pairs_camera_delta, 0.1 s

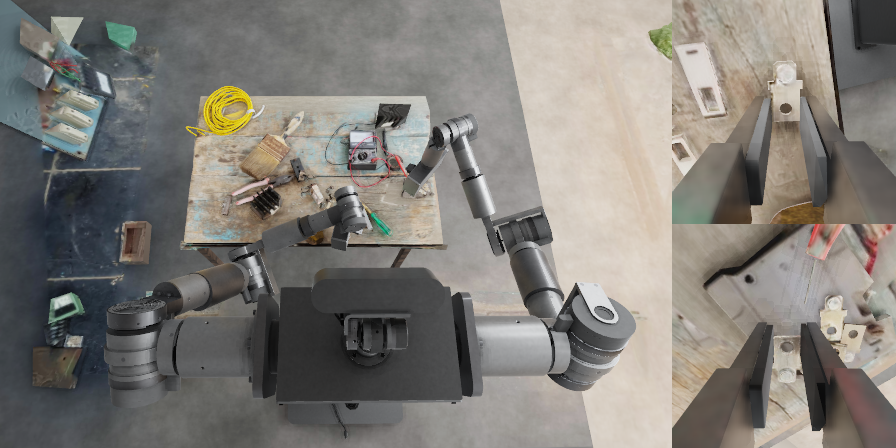R 265 -122 1290, -1 35 94, 64 -72 27, 12. L 26 33 1252, 0 35 94, -24 91 -34, 13. Camera 1203, 1 -35 -94

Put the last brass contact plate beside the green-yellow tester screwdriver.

R: position x=+3 y=+6 z=+16 rotation rx=-0.5 ry=+0.3 rz=-0.2 grip=-1 | L: position x=-2 y=+1 z=+2 rotation rx=+0.1 ry=-0.1 rz=+0.1 grip=+15
